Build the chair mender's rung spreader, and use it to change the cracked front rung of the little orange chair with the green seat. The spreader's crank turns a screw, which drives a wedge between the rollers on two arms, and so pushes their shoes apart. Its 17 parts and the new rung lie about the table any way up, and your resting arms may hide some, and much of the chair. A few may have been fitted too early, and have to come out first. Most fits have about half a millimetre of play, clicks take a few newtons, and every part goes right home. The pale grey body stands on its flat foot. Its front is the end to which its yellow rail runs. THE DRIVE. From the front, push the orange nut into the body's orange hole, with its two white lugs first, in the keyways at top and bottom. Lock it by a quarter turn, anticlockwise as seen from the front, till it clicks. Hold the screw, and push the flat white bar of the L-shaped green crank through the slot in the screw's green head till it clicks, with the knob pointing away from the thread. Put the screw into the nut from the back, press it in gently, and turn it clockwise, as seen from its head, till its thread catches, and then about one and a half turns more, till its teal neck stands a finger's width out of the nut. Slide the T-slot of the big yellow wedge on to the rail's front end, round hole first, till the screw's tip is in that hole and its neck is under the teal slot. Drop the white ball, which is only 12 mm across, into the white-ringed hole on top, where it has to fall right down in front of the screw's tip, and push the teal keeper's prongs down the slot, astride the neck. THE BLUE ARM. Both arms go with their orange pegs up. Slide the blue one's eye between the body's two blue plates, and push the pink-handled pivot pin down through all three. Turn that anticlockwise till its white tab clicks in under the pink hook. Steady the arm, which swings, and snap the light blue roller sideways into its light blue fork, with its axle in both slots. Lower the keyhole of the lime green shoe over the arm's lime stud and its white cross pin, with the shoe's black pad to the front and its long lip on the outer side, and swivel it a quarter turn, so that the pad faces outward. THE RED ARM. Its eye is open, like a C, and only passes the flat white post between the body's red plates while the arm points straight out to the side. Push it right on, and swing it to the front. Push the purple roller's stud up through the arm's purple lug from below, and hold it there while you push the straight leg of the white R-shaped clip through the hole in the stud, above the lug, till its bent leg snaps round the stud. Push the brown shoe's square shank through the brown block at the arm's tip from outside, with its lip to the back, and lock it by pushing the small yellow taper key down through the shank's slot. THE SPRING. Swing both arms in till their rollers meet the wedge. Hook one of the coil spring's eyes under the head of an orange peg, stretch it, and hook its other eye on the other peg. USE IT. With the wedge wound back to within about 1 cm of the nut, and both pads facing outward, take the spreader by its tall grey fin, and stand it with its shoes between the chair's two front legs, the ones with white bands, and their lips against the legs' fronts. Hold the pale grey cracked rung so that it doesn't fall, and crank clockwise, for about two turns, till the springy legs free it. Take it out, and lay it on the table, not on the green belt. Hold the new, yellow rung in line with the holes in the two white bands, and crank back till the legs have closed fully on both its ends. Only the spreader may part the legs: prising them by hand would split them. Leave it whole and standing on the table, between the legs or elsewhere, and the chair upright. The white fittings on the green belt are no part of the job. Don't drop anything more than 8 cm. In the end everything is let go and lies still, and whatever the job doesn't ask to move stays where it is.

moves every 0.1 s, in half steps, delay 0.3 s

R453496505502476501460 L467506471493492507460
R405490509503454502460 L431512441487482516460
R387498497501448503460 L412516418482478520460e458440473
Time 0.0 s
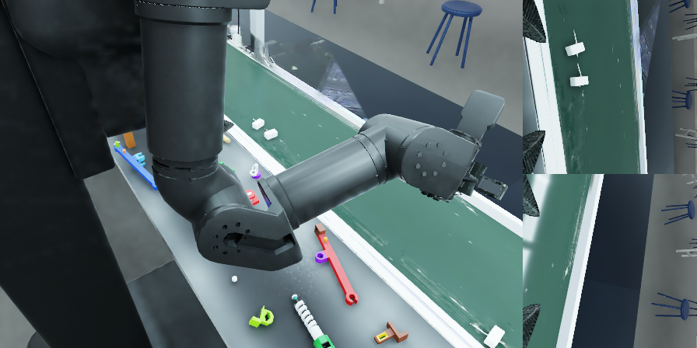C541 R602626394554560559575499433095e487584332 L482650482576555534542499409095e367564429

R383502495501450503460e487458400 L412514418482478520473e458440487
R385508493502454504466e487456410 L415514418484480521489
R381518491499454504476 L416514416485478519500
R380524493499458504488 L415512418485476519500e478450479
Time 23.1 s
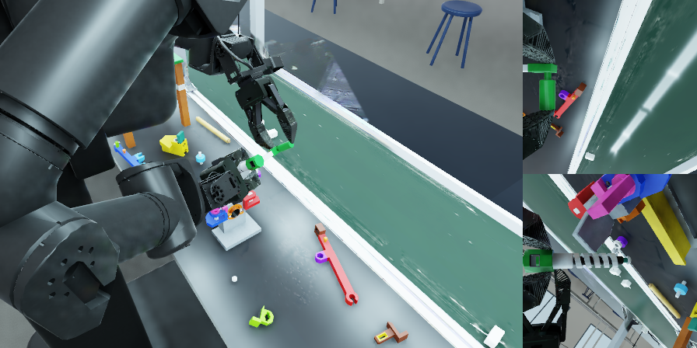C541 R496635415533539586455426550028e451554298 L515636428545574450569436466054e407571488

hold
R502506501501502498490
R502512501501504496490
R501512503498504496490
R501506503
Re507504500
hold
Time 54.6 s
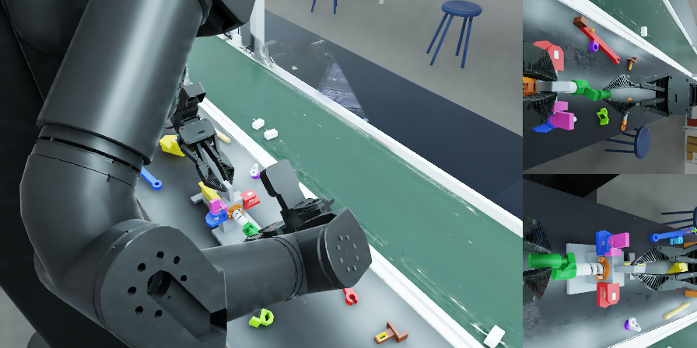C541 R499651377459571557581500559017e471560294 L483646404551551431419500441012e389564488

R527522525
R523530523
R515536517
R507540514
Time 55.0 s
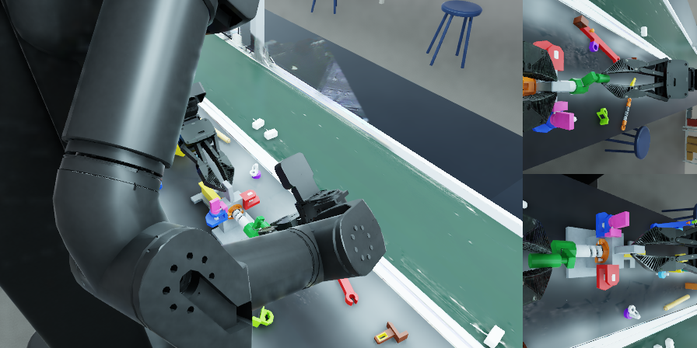C541 R504652381459571557581499559017e475563297 L483646404551551431419500441012e389564488

R497542505
R487540501
R477534495
R471530493
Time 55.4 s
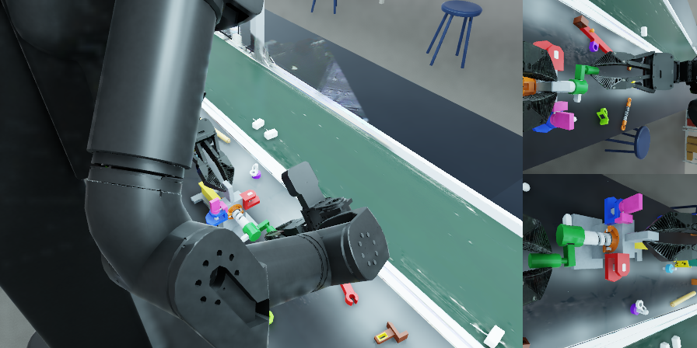C541 R507660384459570558581499559017e480568301 L483646404551551431419500441012e389564488

R467522485
R460514481
R458502477
R458494477
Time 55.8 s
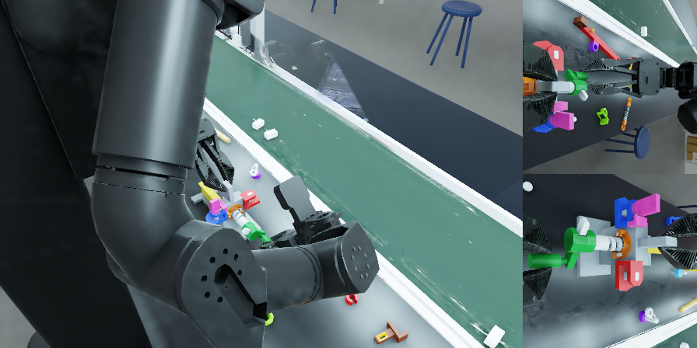C541 R504667383459571558581498559017e479569303 L483646404551551431419500441012e389564488

R463480480
R468472484
R476466489
R481460492
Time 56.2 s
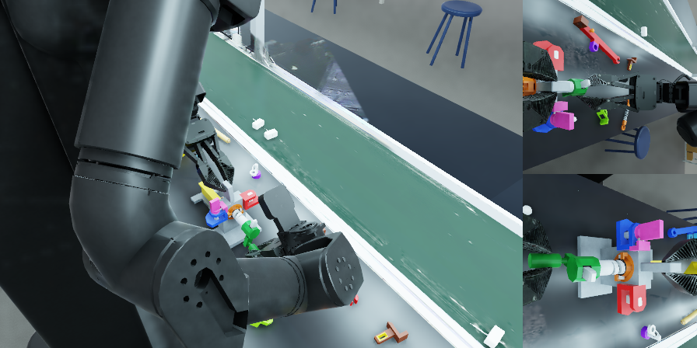C541 R496667378459571557581499559017e475566300 L483646404551551431419500441012e389564488

R489456498
R496454502
R508458510
R515462514
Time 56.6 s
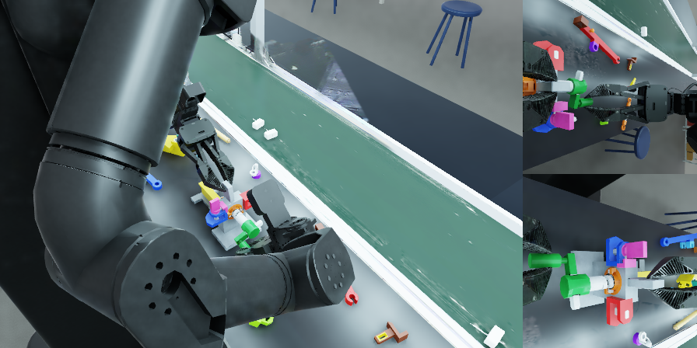C541 R493662375459571557581499559017e471562296 L483646404551551431419500441012e389564488

R522468521
R525474524
R532484528
R535490530
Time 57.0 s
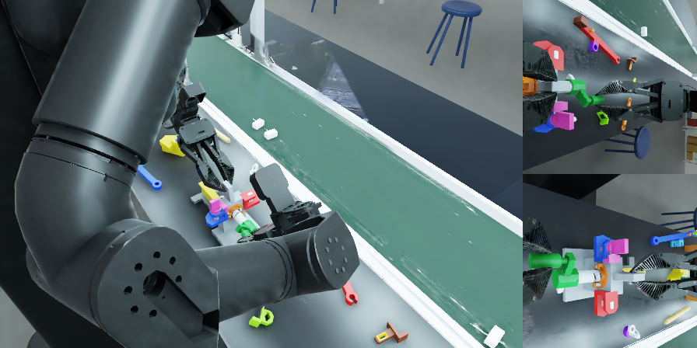C541 R494653377459571557581500559017e470559294 L483646404551551431419500441012e389564488

R535504530
R531512530
R526522526
R521530526
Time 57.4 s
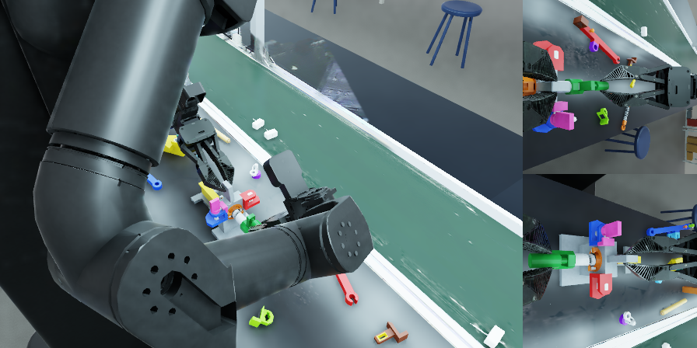C541 R500651382459571557581499559017e473562296 L483646404551551431419500441012e389564488

R513536520
R507540514
R497540505
R491538499
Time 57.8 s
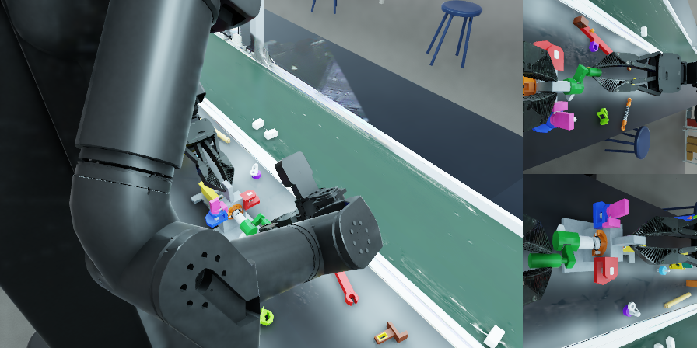C541 R504655386459571557581499559017e477566300 L483646404551551431419500441012e389564488

R481534492
R473532490
R464524486
R459516483
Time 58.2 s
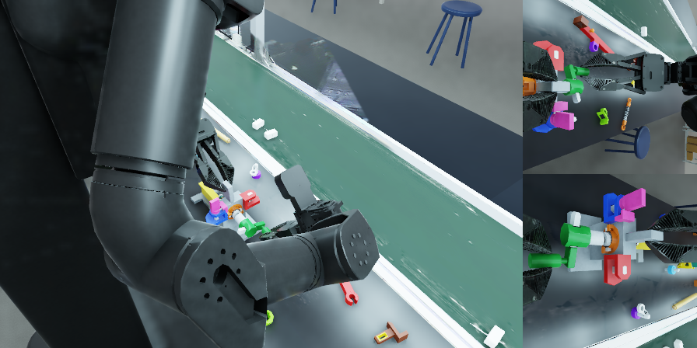C541 R504664386459570558581499559017e479569303 L483646404551551431419500441012e389564488

R459504483
R465496484
R472490489
R482492495
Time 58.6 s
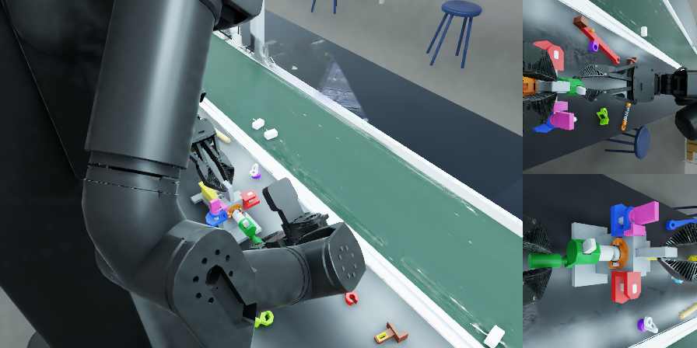C541 R499668383459571558581499559017e477569302 L483646404551551431419500441012e389564488

R484488495
R483484493
R483482493
R486484496e498484484
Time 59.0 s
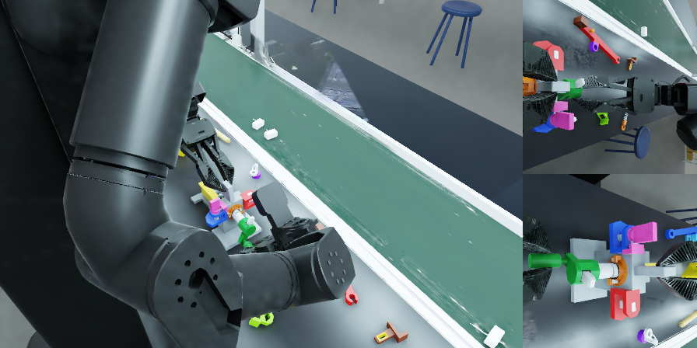C541 R494668380459571557581500559017e474566300 L483646404551551431419500441012e389564488

R493490500e502490489
R494496501
R497498505
R497498505
